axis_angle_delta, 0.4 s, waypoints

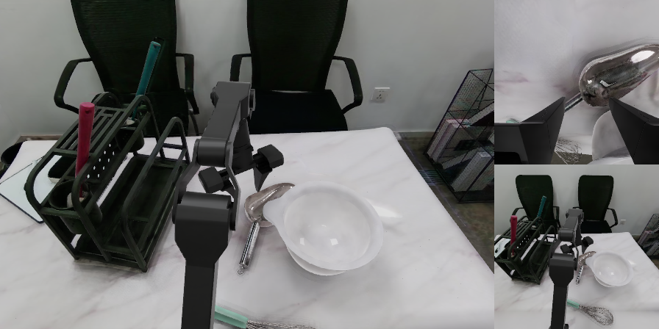R 288 298 104, 5 -19 -98, 99 -13 8, 54. Camera 36 -80 642, 40 59 -70, 84 -55 1

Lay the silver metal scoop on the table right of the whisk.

position: 0.0 -0.4 -2.3; rotation: -0.79 0.61 0.07 3.6; gripper: 5.2
